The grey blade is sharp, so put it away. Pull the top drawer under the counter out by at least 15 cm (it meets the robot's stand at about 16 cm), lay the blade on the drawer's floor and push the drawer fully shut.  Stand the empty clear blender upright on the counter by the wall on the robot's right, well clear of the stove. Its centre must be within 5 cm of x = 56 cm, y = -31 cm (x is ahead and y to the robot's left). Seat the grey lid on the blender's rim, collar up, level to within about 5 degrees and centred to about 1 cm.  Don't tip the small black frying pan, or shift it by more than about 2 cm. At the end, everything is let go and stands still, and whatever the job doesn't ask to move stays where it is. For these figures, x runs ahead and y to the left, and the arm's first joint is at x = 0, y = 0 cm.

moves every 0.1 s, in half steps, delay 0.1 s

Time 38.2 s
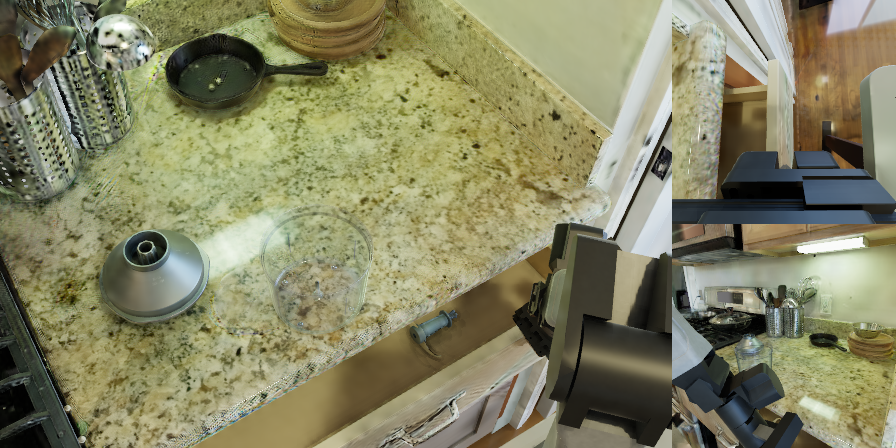C552 R563724380523587544552527419000

R449512570539496525500
R449512568541496526500
R450512565541496526500
R453514563541496526500
R452514559541496526500
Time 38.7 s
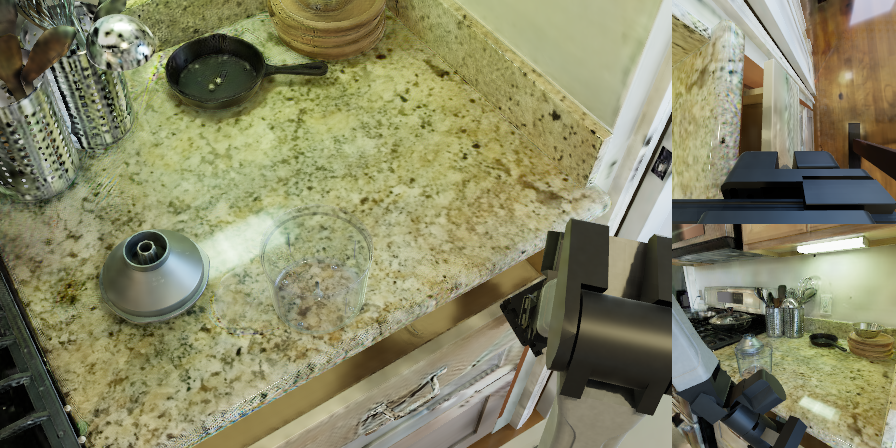C552 R559727389515580558549546425000

R453512555539496525500
R452514548537496525500
R453514545535494525500
R452518538530496523500
R500500500500500500500
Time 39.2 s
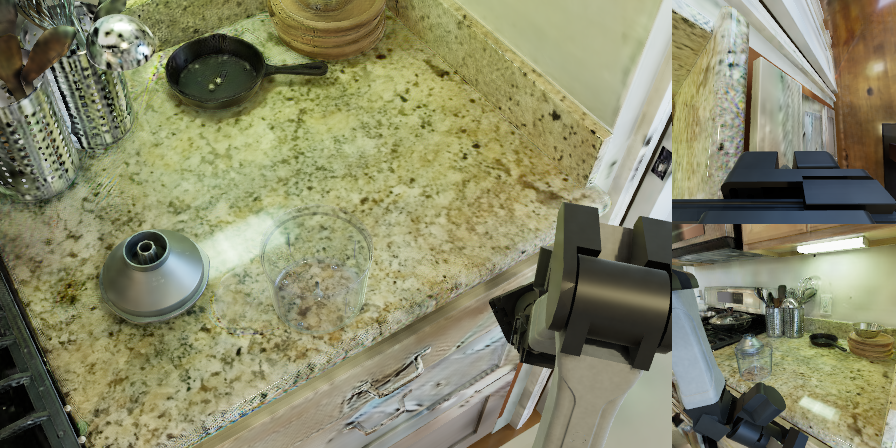C552 R555731396508571570543560433000

R500500500500500500500
R502492492
R500496498
R499504494
R500506492
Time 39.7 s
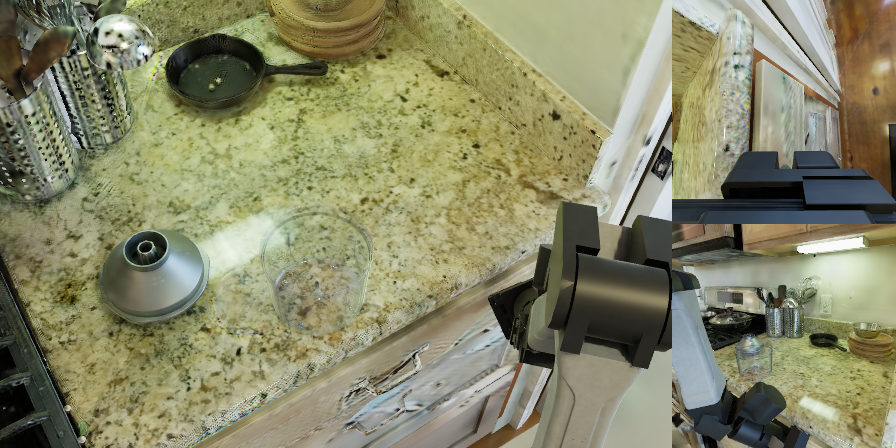C552 R555730397507570571543562434000

R496508501503498505500
R491508510508496508500
R488514518512496511500
R483522519511494513500
R480526524513496515500
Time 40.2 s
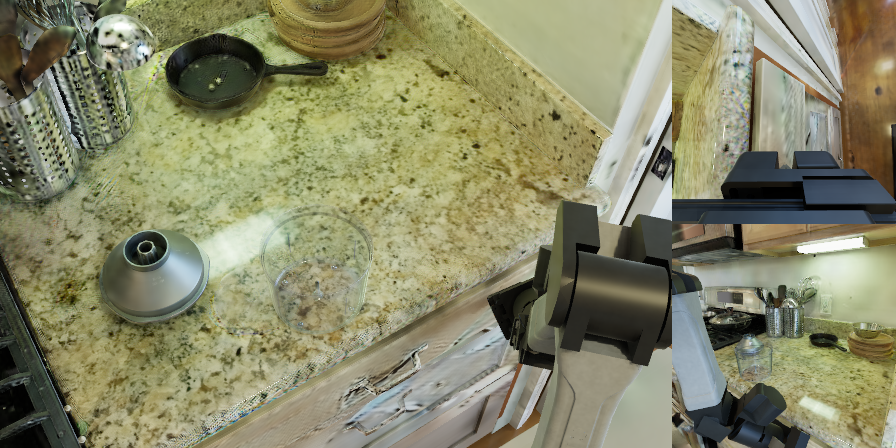C552 R554731398506569572543563436000

R479520530515498516500
R476516532515498516500
R477514530513500513500
R478506526512498511500
R481502520510498509500
